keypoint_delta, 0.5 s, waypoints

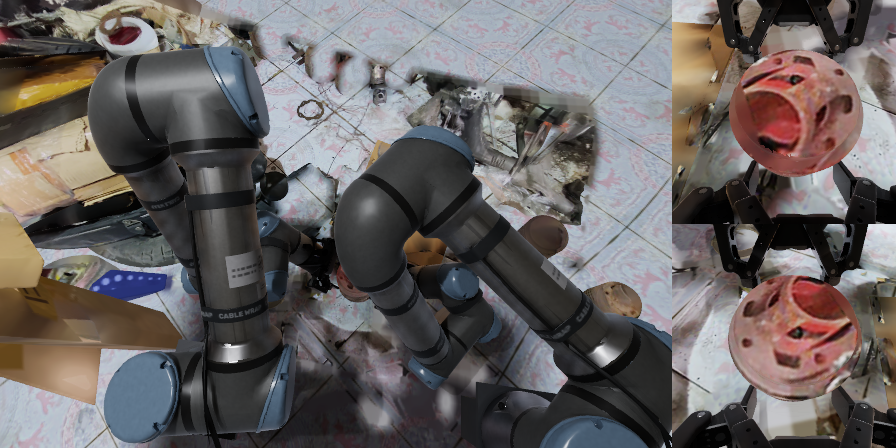R 47 963 210, -52 84 16, 31 1 95, 77. L -53 963 240, 52 84 -16, -30 0 -95, 75. Camera 1002, -6 92 38, 100 7 0

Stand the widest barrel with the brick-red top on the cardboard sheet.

R495485502502500506499500497 L503487500499500495502500503
